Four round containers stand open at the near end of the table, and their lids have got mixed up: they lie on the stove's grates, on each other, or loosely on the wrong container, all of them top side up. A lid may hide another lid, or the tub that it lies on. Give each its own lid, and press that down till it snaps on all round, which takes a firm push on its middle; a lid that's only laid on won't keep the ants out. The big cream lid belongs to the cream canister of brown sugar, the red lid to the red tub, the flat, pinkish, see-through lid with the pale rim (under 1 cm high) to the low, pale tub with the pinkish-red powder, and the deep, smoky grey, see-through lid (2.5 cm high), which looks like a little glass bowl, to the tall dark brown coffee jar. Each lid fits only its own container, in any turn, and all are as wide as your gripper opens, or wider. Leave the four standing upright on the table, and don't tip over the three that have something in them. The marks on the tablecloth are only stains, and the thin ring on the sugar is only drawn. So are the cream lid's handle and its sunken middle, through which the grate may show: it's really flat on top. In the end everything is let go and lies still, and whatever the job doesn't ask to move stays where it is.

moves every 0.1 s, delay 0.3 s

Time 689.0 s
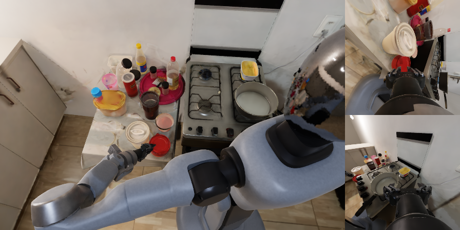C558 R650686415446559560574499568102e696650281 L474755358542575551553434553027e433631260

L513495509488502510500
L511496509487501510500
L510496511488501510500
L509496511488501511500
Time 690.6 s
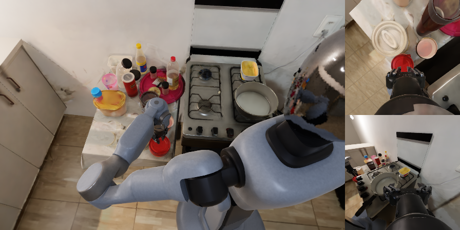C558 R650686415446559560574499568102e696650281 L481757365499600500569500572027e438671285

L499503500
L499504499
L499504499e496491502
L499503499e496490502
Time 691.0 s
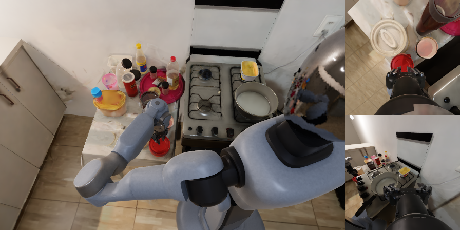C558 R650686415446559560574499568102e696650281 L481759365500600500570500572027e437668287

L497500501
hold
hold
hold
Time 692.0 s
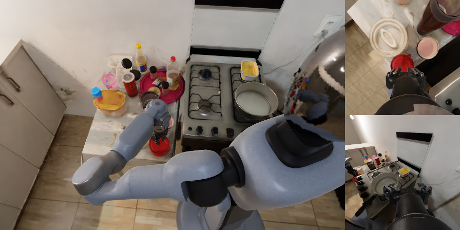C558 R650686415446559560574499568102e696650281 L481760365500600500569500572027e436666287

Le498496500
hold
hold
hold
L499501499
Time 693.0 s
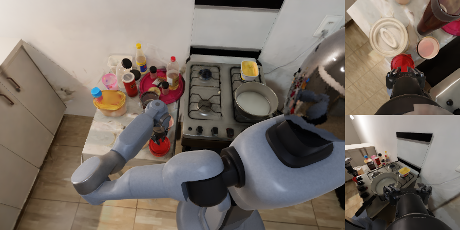C558 R650686415446559560574499568102e696650281 L481760365500600500569500572027e436665288

L497501496
L497501496
L497502495
L499504495
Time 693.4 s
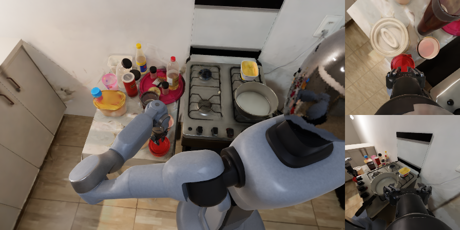C558 R650686415446559560574499568102e696650281 L480760364500600501569499572027e435663288

L499504495
L499503495
L499502497e498495501
L500502497e498495501
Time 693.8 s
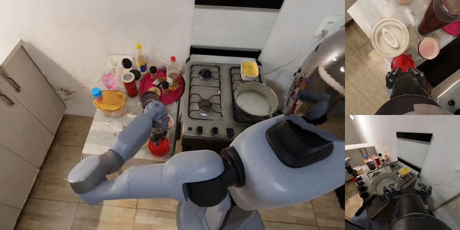C558 R650686415446559560574499568102e696650281 L480761363500600501569499572027e435662287

L499502497
L499502497
L499502497
L500502497
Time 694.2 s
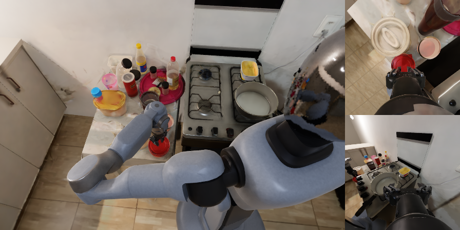C558 R650686415446559560574499568102e696650281 L480761363500600501569499572027e434661287

L500502497
L499502497
L499502497
L499502497
L499502497
L500502497
L499504496
L498506495
L498506495
L499505495
L499505495
L499505494
L499505494
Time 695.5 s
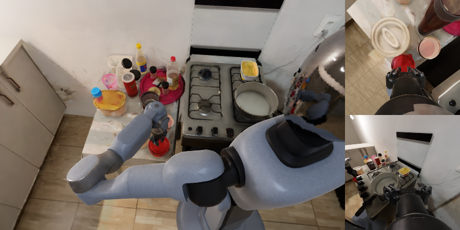C558 R650686415446559560574499568102e696650281 L480761363500600501569499572027e434661288

L499505494
L499505494
L499505495
L499505495
L499505494
L499505494
L499505494
L499505495
L499505495
L499495501
L499485508
L500487523
L501493535
L500499535
L498499535e505502528
L498499535e505499529
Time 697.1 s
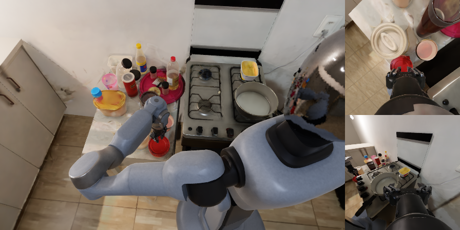C558 R650686415446559560574499568102e696650281 L480758370500600500570500572027e435663293

L498499535
L499500534
L498499534501499500500
L498500533
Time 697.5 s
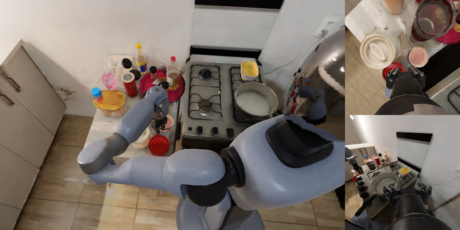C558 R650686415446559560574499568102e696650281 L480758384500600500570500572027e438665305

L498500531e508496526
L499499522e505493520
L497502517
L500505515
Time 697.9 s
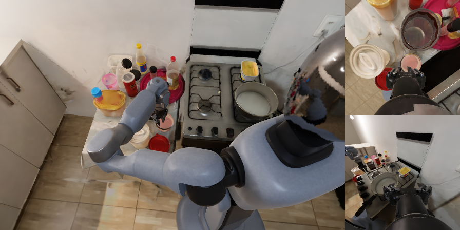C558 R650686415446559560574499568102e696650281 L481759396500600500569500572027e442667314

L500504514
L499502513
L499502511
L500501508
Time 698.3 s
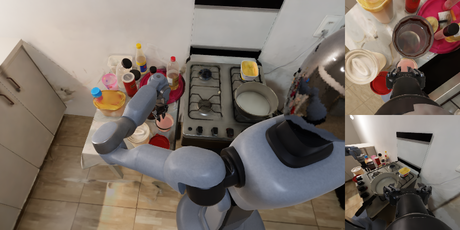C558 R650686415446559560574499568102e696650281 L481761402500600500569500572027e444667320

L500500504e500494505
L499500501e498493503
L499501499
L499501498
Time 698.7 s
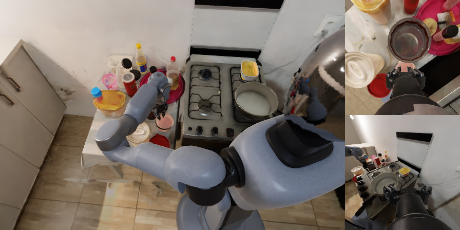C558 R650686415446559560574499568102e696650281 L481762404500600500569500572027e445667322

L498502497
L498503497
L498504496
L498505495
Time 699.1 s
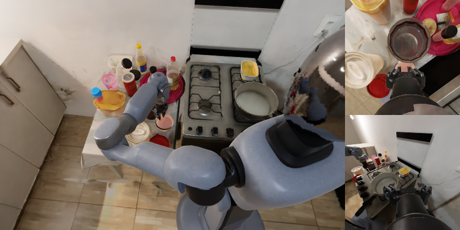C558 R650686415446559560574499568102e696650281 L481762404500600501569499572027e445665322

L498505495
L498505495
L498505495
L498505495
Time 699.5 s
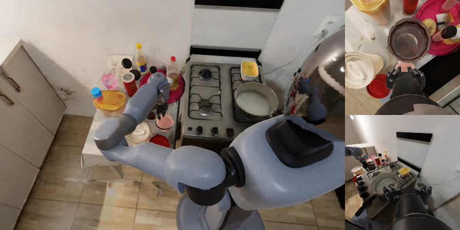C558 R650686415446559560574499568102e696650281 L481762404500600502569498572027e445665322

L498505495
L498505495
L498505495
L498505495
L498505495
L498505495
L498505495
L498505495
L498505495
L499502498
L500499501
L508497495
L516496490
L515496492
L513497494
L511498494
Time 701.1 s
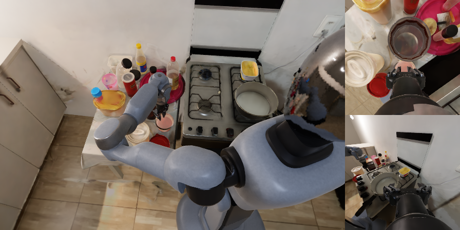C558 R650686415446559560574499568102e696650281 L483762402500600501568500573027e445666322

L512499494
L510499495
L506498497
L503500498
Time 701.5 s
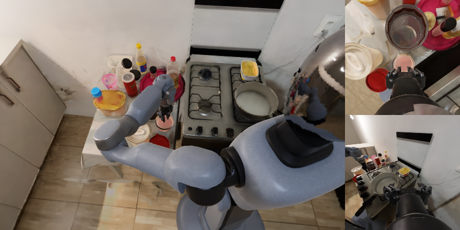C558 R650686415446559560574499568102e696650281 L488762399500600500569500573027e445666321

L500502498
L499503497e498496500
L499503498e498495500
hold
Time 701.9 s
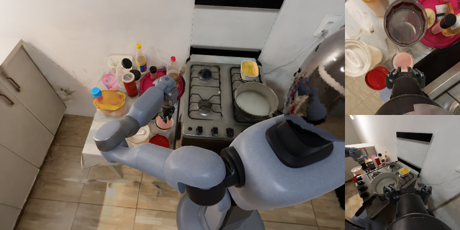C558 R650686415446559560574499568102e696650281 L489762398500600500569500573027e444666321

L499503498
L499504497
L499504497
L499504497
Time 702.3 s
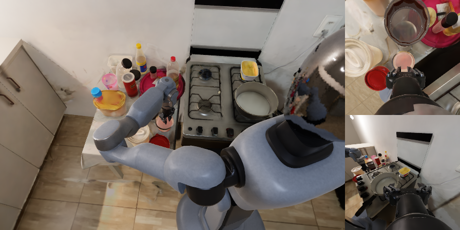C558 R650686415446559560574499568102e696650281 L489763398500600501569499572027e444665321

L499504497
L499504497
L499504497
L499504497
L499504497
L499504497
L499504497
L499504497
L499504497
L499504497
L499504497
L499504497
L499501499
L500499501
L505496497499495500500
L510494494499492500500
L515495493500492500500
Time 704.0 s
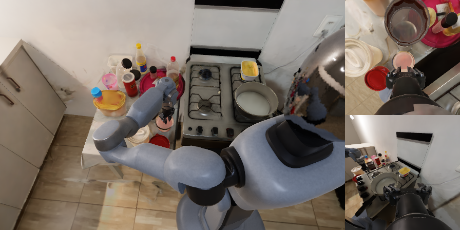C558 R650686415446559560574499568102e696650281 L489763398500600501569499572027e444666321

L517497493501492500500
L518499492501493499500
L517499493501494499500
L511498497500496500500
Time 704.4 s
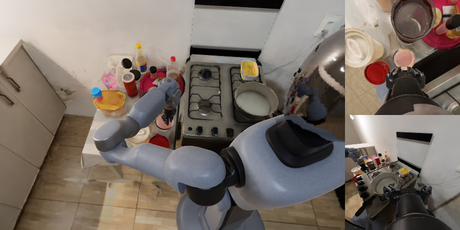C558 R650686415446559560574499568102e696650281 L493762394499600500558501581027e444666321

L506503500
L503506502
L501508501
L501506501
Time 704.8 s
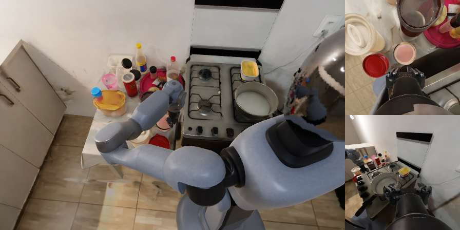C558 R650686415446559560574499568102e696650281 L498763392500600500553500585027e445668320

L499502502
L497500503
L496499504
L496498504
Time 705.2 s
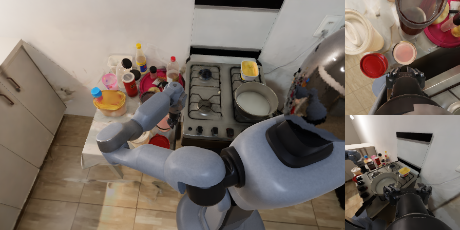C558 R650686415446559560574499568102e696650281 L498765392500600499553501585027e445669321

L495498504
L495498505
L496498505
L498497504
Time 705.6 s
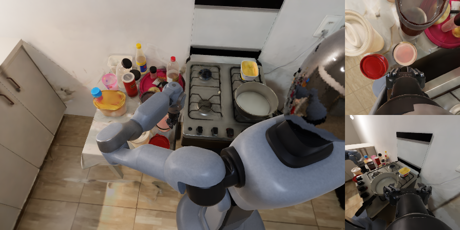C558 R650686415446559560574499568102e696650281 L497766392500600499553501584027e445669321

L499497504
L499497504
L499497503
L500498502
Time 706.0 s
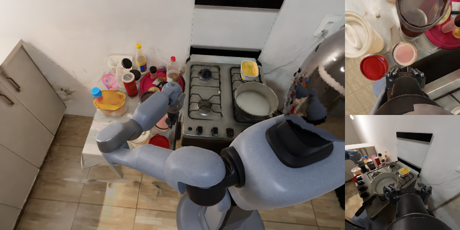C558 R650686415446559560574499568102e696650281 L496766393500600499553501585027e445669320

hold
hold
hold
hold
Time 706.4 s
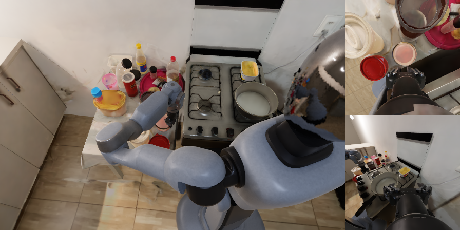C558 R650686415446559560574499568102e696650281 L496765394500600500553500585027e445668321

hold
L501494499
L503487499
L498488503
L492493506
L486498508
L485500509
L485500510
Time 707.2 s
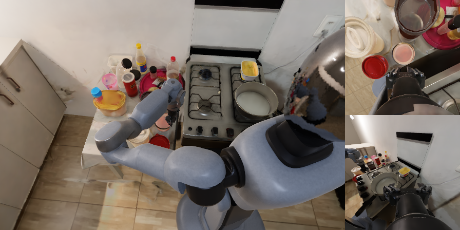C558 R650686415446559560574499568102e696650281 L495761395500600500554500584027e445667321

L487500510
L487501511
L487501510
L486501510
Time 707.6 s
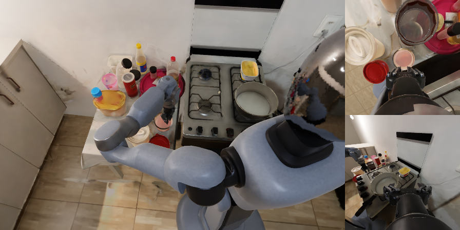C558 R650686415446559560574499568102e696650281 L489761399500600500553500584027e444666321

L488500509
L492501506
L496502502e501506497
L499504498e501507495
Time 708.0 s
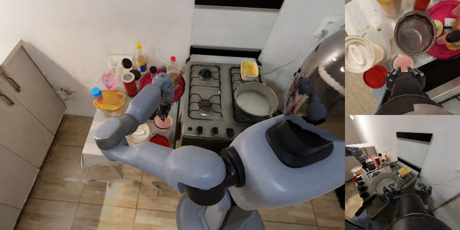C558 R650686415446559560574499568102e696650281 L484761402500600500553500585027e445666322

L500506495
L500506494
L499505495
L500505495
